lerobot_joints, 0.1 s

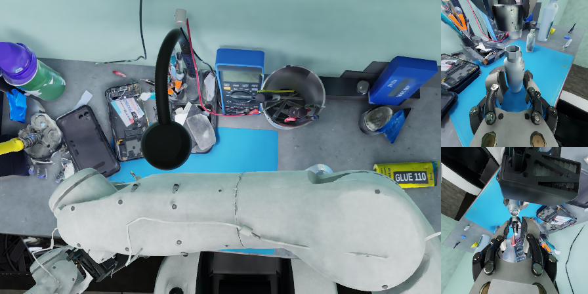R joints 11 -113 -19 -72 -5 -40 70, 265 181 138, 0 -1 -100, 69 72 -1, 24. L joints 111 -49 -70 -91 83 -25 42, 263 176 40, 59 -80 -9, -80 -60 1, 33. Camera 290 1 890, 11 6 -99, 1 -100 -6
{"right_j1.pos": 11.3, "right_j2.pos": -112.7, "right_j3.pos": -18.9, "right_j4.pos": -71.8, "right_j5.pos": -5.0, "right_j6.pos": -40.5, "right_j7.pos": 70.2, "right_grip.pos": 20, "left_j1.pos": 111.2, "left_j2.pos": -48.6, "left_j3.pos": -70.1, "left_j4.pos": -91.1, "left_j5.pos": 83.5, "left_j6.pos": -24.5, "left_j7.pos": 41.7, "left_grip.pos": 28}

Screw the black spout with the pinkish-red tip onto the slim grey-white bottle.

{"right_j1.pos": 10.9, "right_j2.pos": -113.0, "right_j3.pos": -19.1, "right_j4.pos": -71.7, "right_j5.pos": -6.9, "right_j6.pos": -43.4, "right_j7.pos": 68.9, "right_grip.pos": 15, "left_j1.pos": 111.2, "left_j2.pos": -48.6, "left_j3.pos": -70.1, "left_j4.pos": -91.1, "left_j5.pos": 83.5, "left_j6.pos": -24.5, "left_j7.pos": 41.7, "left_grip.pos": 0}
